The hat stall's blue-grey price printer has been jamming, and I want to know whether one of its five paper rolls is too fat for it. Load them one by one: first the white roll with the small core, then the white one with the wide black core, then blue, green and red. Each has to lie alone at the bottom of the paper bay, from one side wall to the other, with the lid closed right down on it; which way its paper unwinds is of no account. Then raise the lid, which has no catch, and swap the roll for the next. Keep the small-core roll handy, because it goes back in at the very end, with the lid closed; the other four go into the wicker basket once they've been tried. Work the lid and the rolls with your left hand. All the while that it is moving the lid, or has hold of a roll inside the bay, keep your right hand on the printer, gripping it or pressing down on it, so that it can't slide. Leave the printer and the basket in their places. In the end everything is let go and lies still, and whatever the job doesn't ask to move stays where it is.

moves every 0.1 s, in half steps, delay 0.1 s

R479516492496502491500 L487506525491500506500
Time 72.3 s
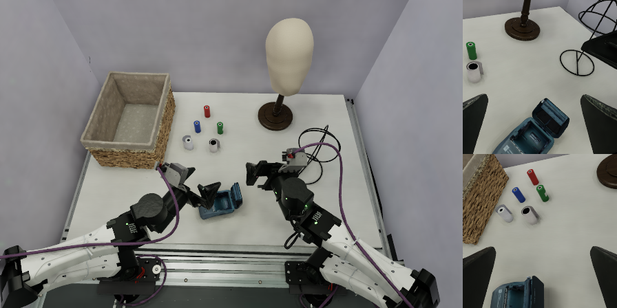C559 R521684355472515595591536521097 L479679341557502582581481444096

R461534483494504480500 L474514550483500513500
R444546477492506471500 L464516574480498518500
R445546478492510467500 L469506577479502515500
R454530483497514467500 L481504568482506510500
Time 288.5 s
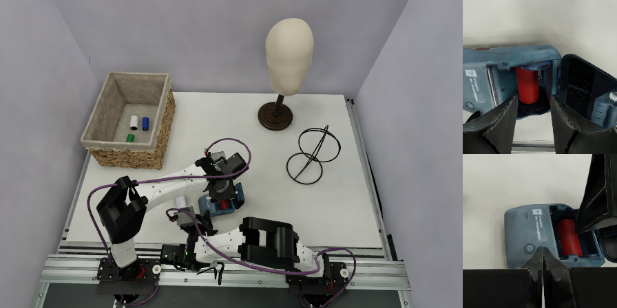C559 R477731334505520598590456504000 L491730344505594533598489517034

R513582487466500493500 L495502497
R513582487466500493500 L497502498
R513582487466500493500 L498502496
R513582487466500493500 L498502496
R513582487466500493500
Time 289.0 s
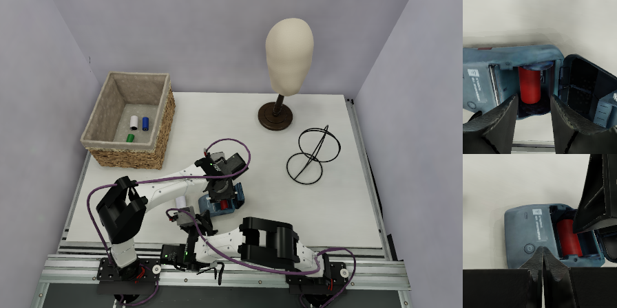C559 R477731334505520598590456504000 L491730344504594533598490518034

R513582487466500493500
R513582487466500493500
R513582487466500493500
R513582487466500493500 L499514497498500503500
R513582487466500493500 L498524496496500507500
R513582487466500493500 L497526498494500506500
R513582487466500493500 L495534497493500507500
R513582487466500493500 L495540497492500509500
R513582487466500493500 L494546494491500511500
R513582487466500493500 L496546495491500511500
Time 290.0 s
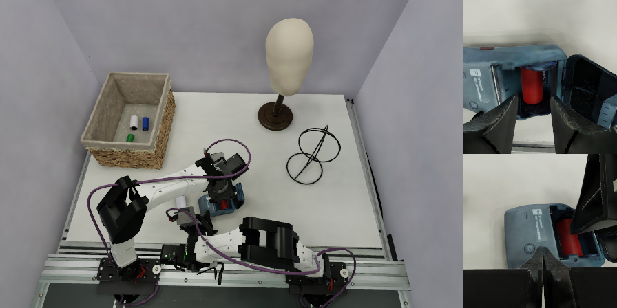C559 R477731334505520598590456504000 L490731344503595532598491518034

R513582487466500493500 L499544494492498509500
R513582487466500493500 L500542496494498506500
R513582487466500493500 L503542495495496504500
R513582487466500493500 L504538498497496505500
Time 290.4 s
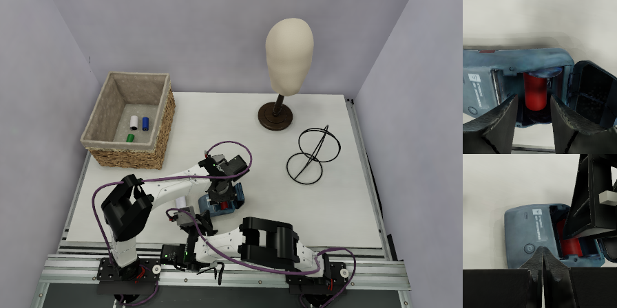C559 R477731334505520598590456504000 L489735343500595530598494519034

R513582487466500493500 L507532500
R513582487466500493500 L508528503
R513582487466500493500 L510524504
R513582487466500493500 L511522502
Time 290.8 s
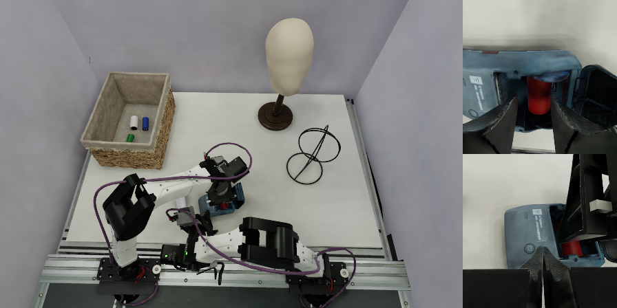C559 R477731334505520598590456504000 L489736343498596529598496520034

R513582487466500493500 L509522501
R513582487466500493500 L509520501
R513582487466500493500 L508510503
R513582487466500493500 L503504502
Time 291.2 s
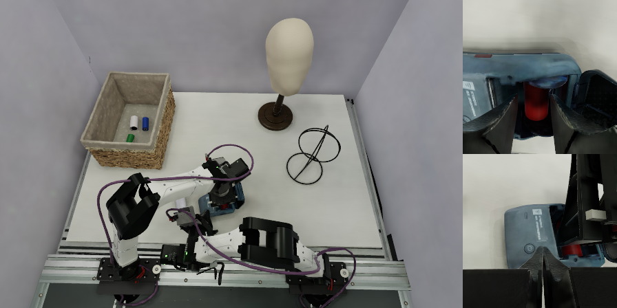C559 R477731334505520598590456504000 L490739343498596529598496520034

R513582487466500493500
R513582487466500493500
R513582487466500493500
R513582487466500493500 L499500502500502500477
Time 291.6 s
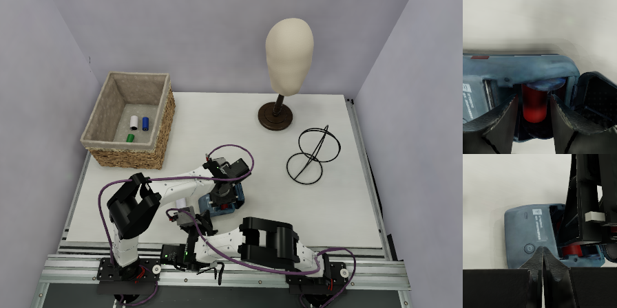C559 R477731334505520598590456504000 L490739343498596529598496521034

R513582487466500493500 L499500502500500500477
R513582487466500493500 L499498502500502500483
R513582487466500493500 L500498500500502500485
R513582487466500493500 L500498500500502500485
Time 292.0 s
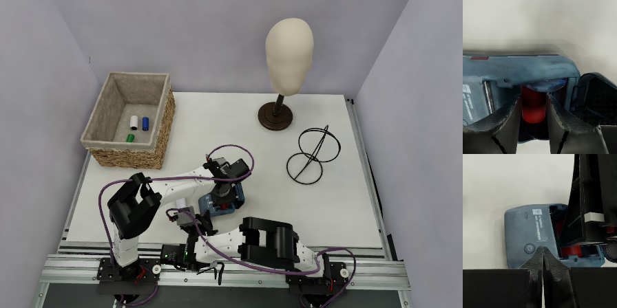C559 R477731334505520598590456504000 L490739343498596529598496521025

R513582487466500493500 L500498500500500500485
R513582487466500493500 L497468501
R513582487466500493500 L496438500
R513582487466500493500 L488400500
R513582487466500493500 L480372497
R513582487466500493500 L461362506502502508490
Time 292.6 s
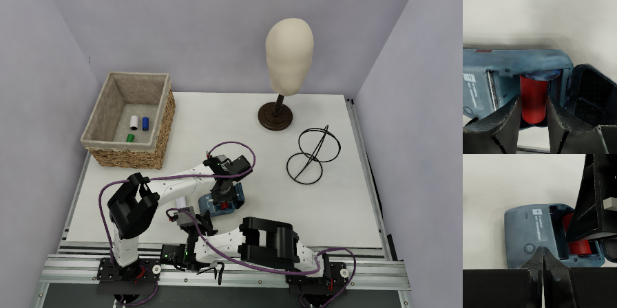C559 R477731334505520598590456504000 L491732343497596529598497520025

R513582487466500493500 L442360518504502517490
R513582487466500493500 L426380532504502521490
R513582487466500493500 L411408537503502525490
R513582487466500493500 L401434538500502526490
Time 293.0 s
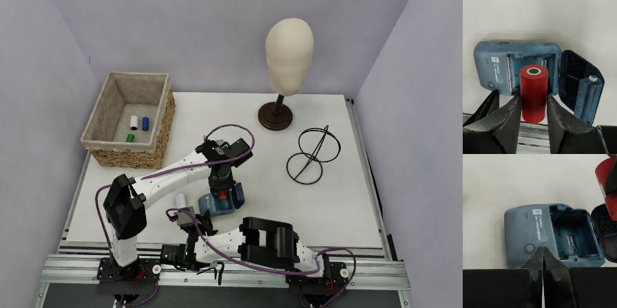C559 R477731334505520598590456504000 L488716348494595532598499520025

R513582487466500493500 L403442539500504523490
R513582487466500493500 L410446543502506520490
R513582487466500493500 L415444546502508515490
R513582487466500493500 L419444547504508512490
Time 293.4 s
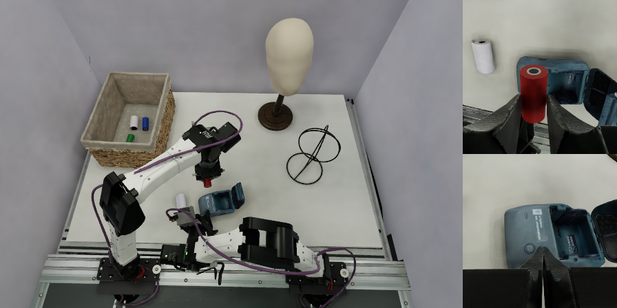C559 R477731334505520598590456504000 L474708356484593532597510520025

R513582487466500493500 L419444547504510512490
R513582487466500493500 L419444547504510509490
R513582487466500493500 L419444547504510509490
R513582487466500493500 L421444548505510508490
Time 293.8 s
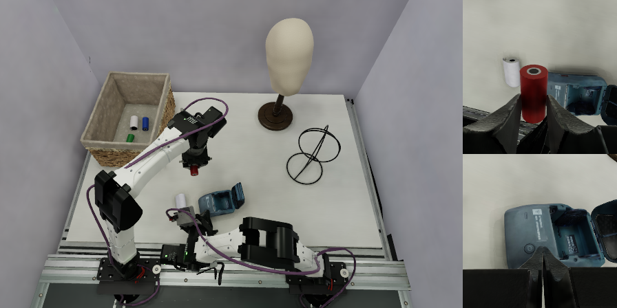C559 R477731334505520598590456504000 L463701364481592533597514518025

R513582487466500493500 L422444546505512508490
R513582487466500493500 L423448544503512507490
R513582487466500493500 L425450545504512505490
R513582487466500493500 L424454547502514504490
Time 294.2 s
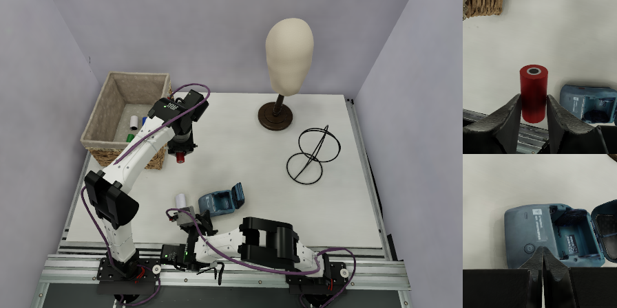C559 R477731334505520598590456504000 L452694372480591537598515516025

R513582487466500493500 L427458546501514503490
R513582487466500493500 L428462547499516502490
R513582487466500493500 L434464546498516499490
R513582487466500493500 L434470546498518496490
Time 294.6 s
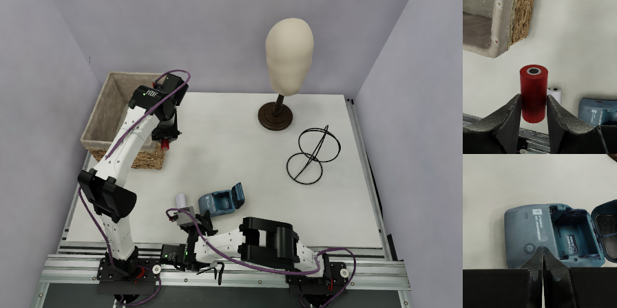C559 R477731334505520598590456504000 L440688381479590539598517513025

R513582487466500493500 L437472546499518494490
R513582487466500493500 L436482547498520492490
R513582487466500493500 L439488549498520492490
R513582487466500493500 L442504551497520489490
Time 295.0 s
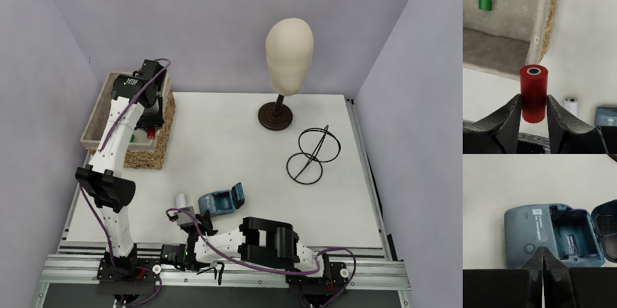C559 R477731334505520598590456504000 L428685389481590540598516509025

R513582487466500493500 L446514554497520489490
R513582487466500493500 L451530552497520486490
R513582487466500493500 L456536555499520486490
R513582487466500493500 L465544556501518484490
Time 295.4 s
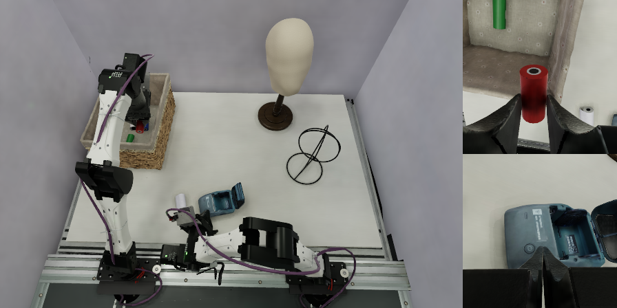C559 R477731334505520598590456504000 L418690396486592536599514503025

R513582487466500493500 L471548562503518483490
R513582487466500493500 L477556564505516484490
R513582487466500493500 L480562563505514484490
R513582487466500493500 L483566558504512486490
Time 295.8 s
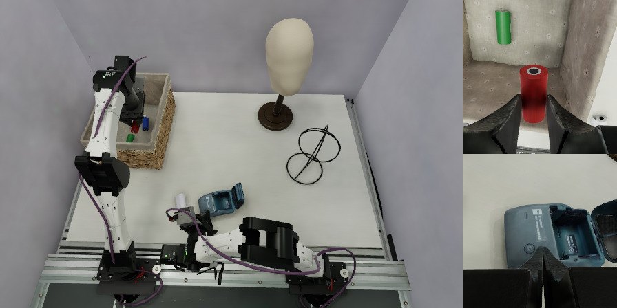C559 R477731334505520598590456504000 L412699402491594533599510499025

R513582487466500493500 L485574554502510485490
R513582487466500493500 L487582548499508486490
R513582487466500493500 L490588543498506485490
R513582487466500493500 L495588535499506486490
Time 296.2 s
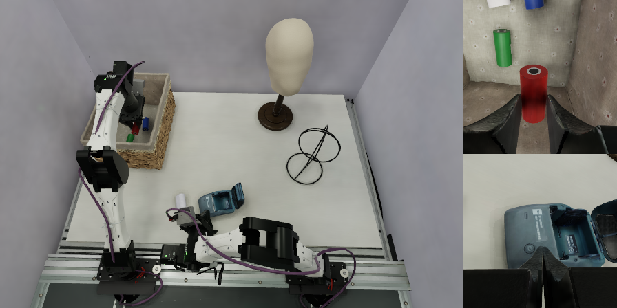C559 R477731334505520598590456504000 L408712407495595529600507496025

R513582487466500493500 L501580529501504487490
R513582487466500493500 L504560524503504488490
R513582487466500493500 L506544525508504491490
R513582487466500493500 L504538524510504492490
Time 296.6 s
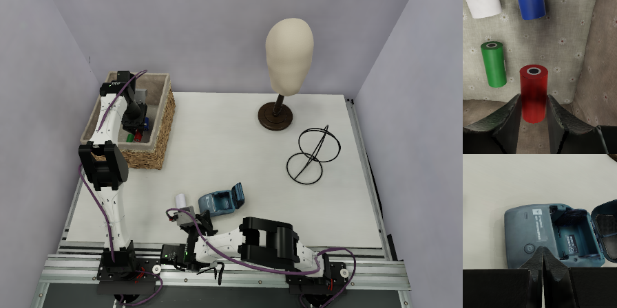C559 R477731334505520598590456504000 L408723409497597526600504495025

R513582487466500493500 L504538517508502491490
R513582487466500493500 L504526517510502492490
R513582487466500493500 L504510521512502491490
R513582487466500493500 L503506518512502491490
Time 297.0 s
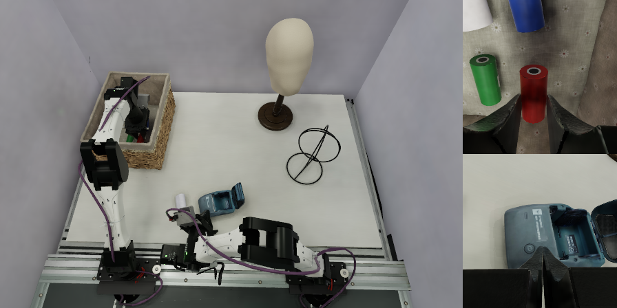C559 R477731334505520598590456504000 L408730409498597524600504495025

R513582487466500493500 L504502517512502491490
R513582487466500493500 L504504512510502492490
R513582487466500493500 L504502512510502492490
R513582487466500493500 L503496514511502493490
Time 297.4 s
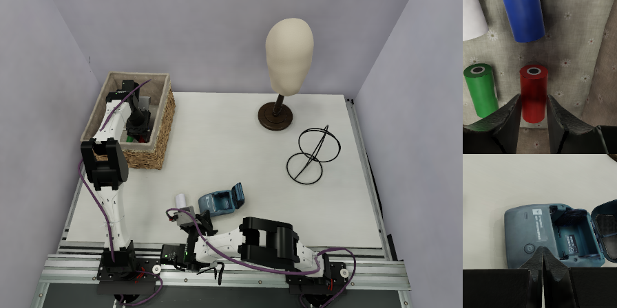C559 R477731334505520598590456504000 L408734409498597525600504495025

R513582487466500493500 L504492512511502493490
R513582487466500493500 L504488509510502492490
R513582487466500493500 L504482509510502492490
R513582487466500493500 L505482510510502492490
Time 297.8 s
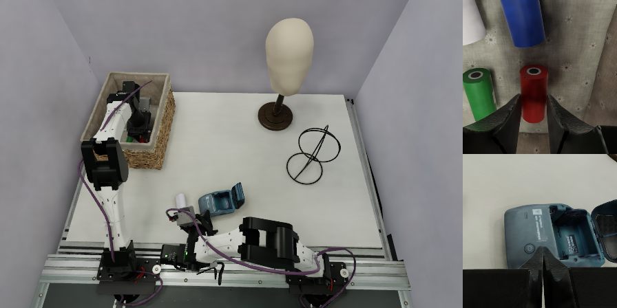C559 R477731334505520598590456504000 L408735410498597525600504495025

R513582487466500493500 L505482510510502492490
R513582487466500493500 L504482509509502494490
R513582487466500493500 L504482509508502495490
R513582487466500493500 L505482508507502497490
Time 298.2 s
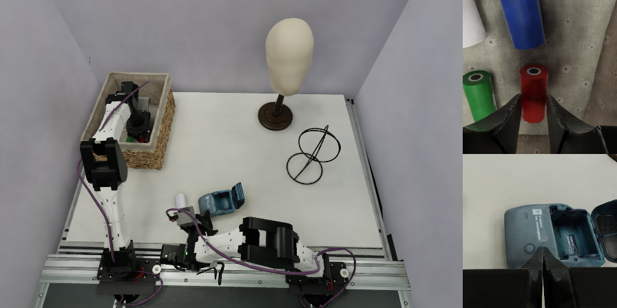C559 R477731334505520598590456504000 L408735410500596527600501495025

R513582487466500493500 L502484504
R513582487466500493500 L500484500
R513582487466500493500 L498488499
R513582487466500493500 L498494499
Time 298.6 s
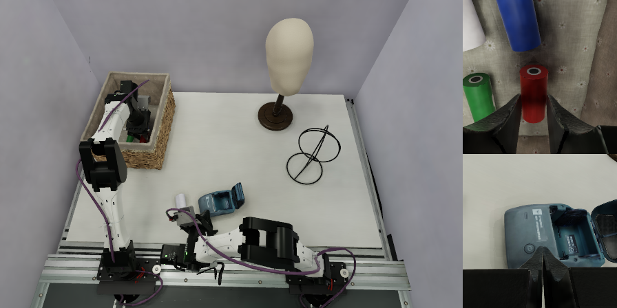C559 R477731334505520598590456504000 L408734411502596529600500494025

R513582487466500493500
R513582487466500493500 L499504497
R513582487466500493500 L499504497
R513582487466500493500 L499504497
R513582487466500493500 L499504497
R513582487466500493500 L499504497
R513582487466500493500 L499504497
R513582487466500493500 L499504497
R513582487466500493500 L499504497
R513582487466500493500 L499504497
R513582487466500493500 L499504497
R513582487466500493500
R513582487466500493500
R513582487466500493500 L501502498498498499514
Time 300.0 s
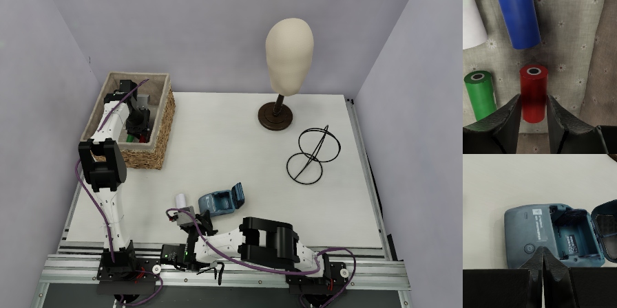C559 R477731334505520598590456504000 L408733411502596530600500494025

R513582487466500493500
R513582487466500493500 L500502500500500500514
R513582487466500493500
R513582487466500493500 L499496502
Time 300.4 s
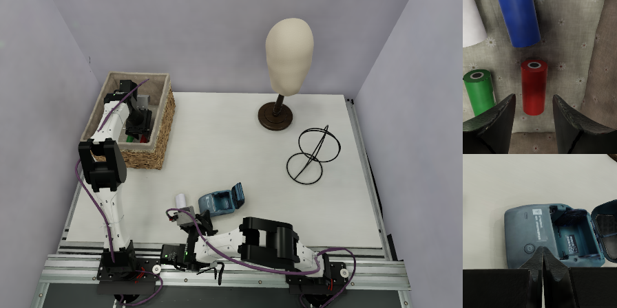C559 R477731334505520598590456504000 L408733411502596529600500494039

R513582487466500493500 L501490503
R513582487466500493500 L501456503
R513582487466500493500 L501424503
R513582487466500493500 L507384497509492496500
R513582487466500493500 L513374482514488492500
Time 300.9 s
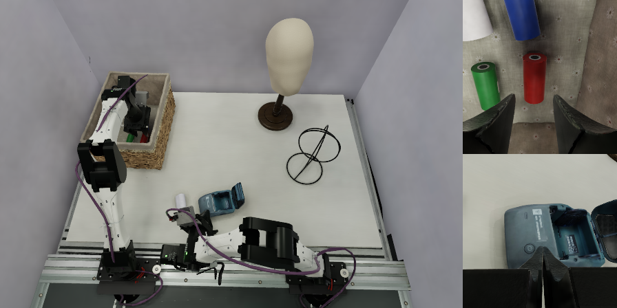C559 R477731334505520598590456504000 L408725412502595532600500494039

R513582487466500493500 L524382446511484490500
R513582487466500493500 L531364430515484491500
R513582487466500493500 L535352416519486493500
R513582487466500493500 L536354412519488495500
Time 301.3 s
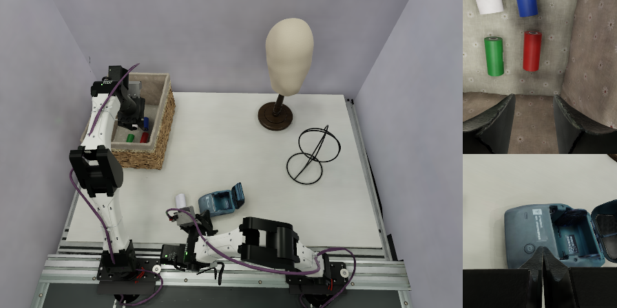C559 R477731334505520598590456504000 L409708406501593537600498500039

R513582487466500493500 L536390412513490498500
R513582487466500493500 L533424412507492500500
R513582487466500493500 L528464414499492502506
R513582487466500493500 L525484414498494503506
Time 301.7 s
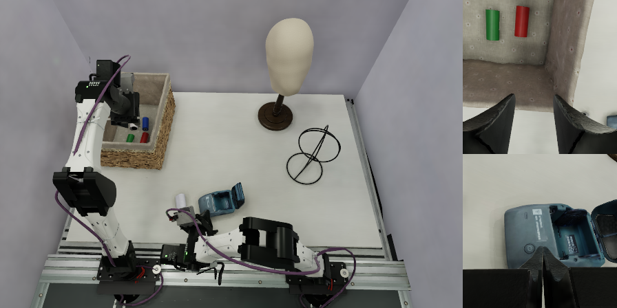C559 R477731334505520598590456504000 L415688391501589546600497504041

R513582487466500493500 L529504419497494505506
R513582487466500493500 L534516422499494506500
R513582487466500493500 L540528435501494506500
R513582487466500493500 L541538448502492504500
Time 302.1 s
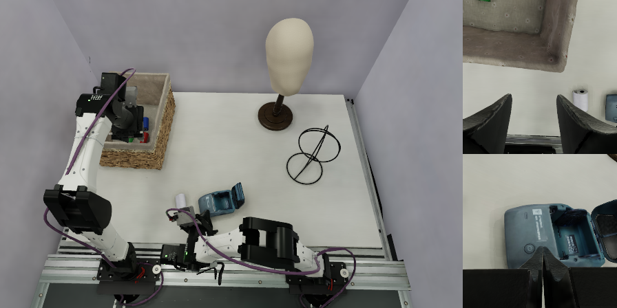C559 R477731334505520598590456504000 L419689378499591542600499504046

R513582487466500493500 L542546462505490503500
R513582487466500493500 L542550470505490503500
R513582487466500493500 L545554473506490501505
R513582487466500493500 L547554477506490501505
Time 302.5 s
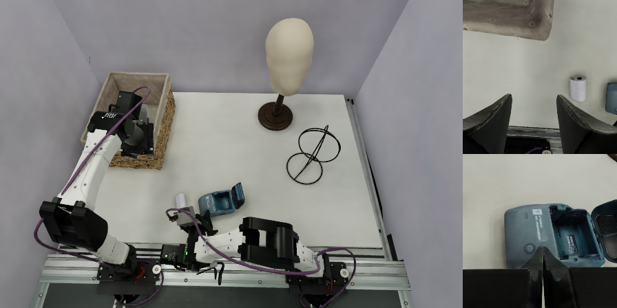C559 R477731334505520598590456504000 L427698366496592538600502505047

R513582487466500493500 L547554477504488500500
R513582487466500493500 L549554478504488500500
R513582487466500493500 L551556478506486499500
R513582487466500493500 L551558475504486498500
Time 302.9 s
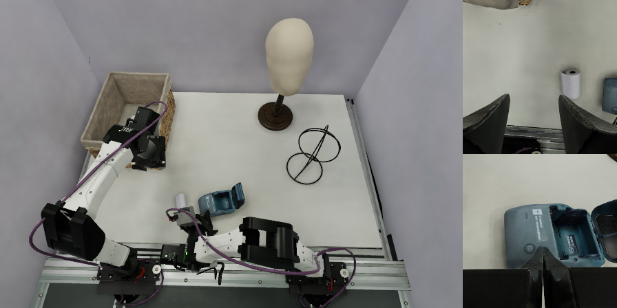C559 R477731334505520598590456504000 L434708360495593536600503507050

R513582487466500493500 L553556474504484498500
R513582487466500493500 L552554476504484498500
R513582487466500493500 L538536488504486498500
R513582487466500493500 L533534488504486498500
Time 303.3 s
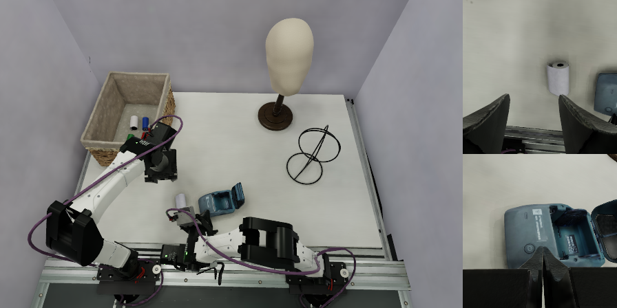C559 R477731334505520598590456504000 L442716353494594533599503510050

R513582487466500493500 L531528488504486498500
R513582487466500493500 L531534484501486498500
R513582487466500493500 L525528487500490500500
R513582487466500493500 L522522490500490500500
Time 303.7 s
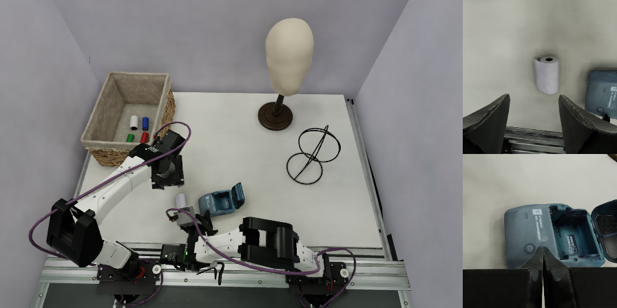C559 R477731334505520598590456504000 L447719350494595532599501514050

R513582487466500493500 L517520492500488500500
R513582487466500493500 L516522489497490501500
R513582487466500493500 L516524486497492501500
R513582487466500493500 L513524487496492502500
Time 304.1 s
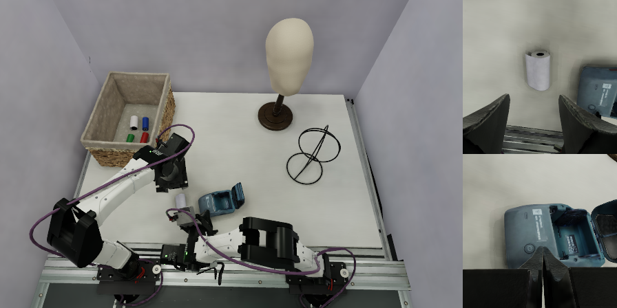C559 R477731334505520598590456504000 L449720349495595532598500517050

R513582487466500493500 L511526486496492502500
R513582487466500493500 L512524488496492502500
R513582487466500493500 L510524487495494504500
R513582487466500493500 L505522491495494504500
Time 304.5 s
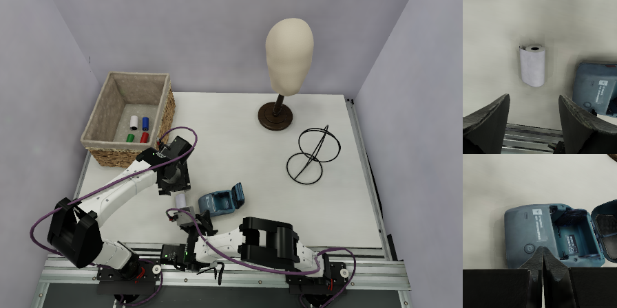C559 R477731334505520598590456504000 L451721347495595531598499519050

R513582487466500493500 L501522494495496504500
R513582487466500493500 L498522496497496505500
R513582487466500493500 L498522496497498505500
R513582487466500493500 L498520496497498505500
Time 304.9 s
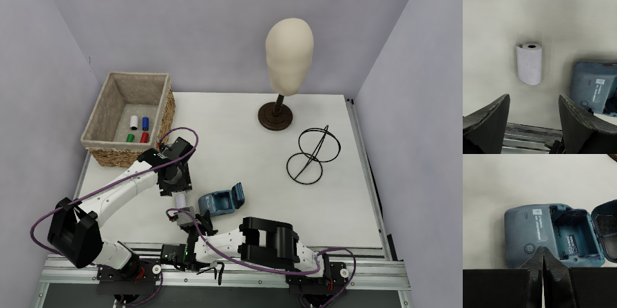C559 R477731334505520598590456504000 L452721346495595531598498521050

R513582487466500493500 L498518499497498505500
R513582487466500493500 L498516499
R513582487466500493500 L499512502
R513582487466500493500 L499506502
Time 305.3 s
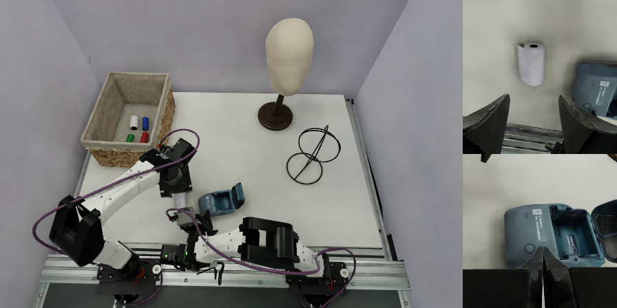C559 R477731334505520598590456504000 L452723346493596529598500521050

R513582487466500493500
R513582487466500493500
R513582487466500493500
R513582487466500493500
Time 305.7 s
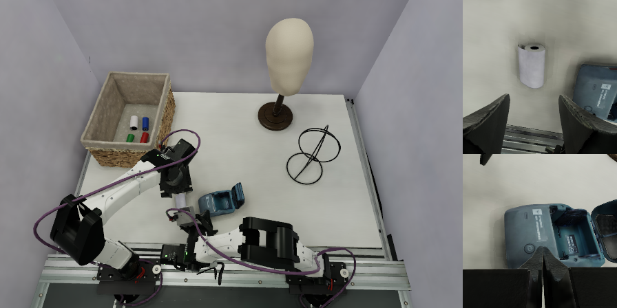C559 R477731334505520598590456504000 L452724346493595529598501522050

R513582487466500493500
R513582487466500493500 L499526497
R513582487466500493500 L499548497
R513582487466500493500 L500552496
R513582487466500493500 L502550501
R513582487466500493500 L509540508
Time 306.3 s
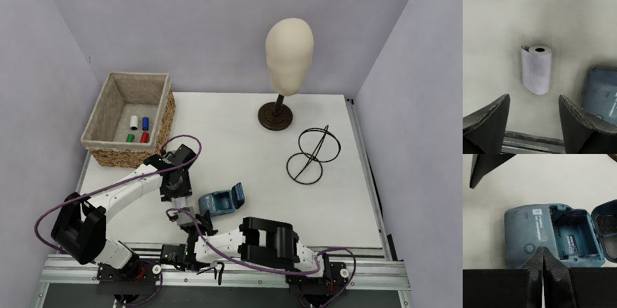C559 R477731334505520598590456504000 L451730344491596527598503521050

R513582487466500493500 L508538510505502496500
R513582487466500493500 L506528509
R513582487466500493500 L506522509
R513582487466500493500 L506518509
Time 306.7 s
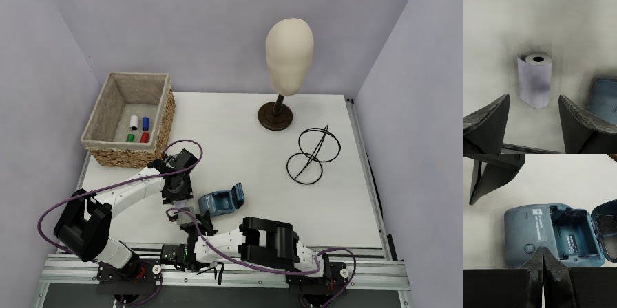C559 R477731334505520598590456504000 L451736345492596528598502521050

R513582487466500493500 L504520505
R513582487466500493500 L503522502
R513582487466500493500 L502520501
R513582487466500493500 L502518504
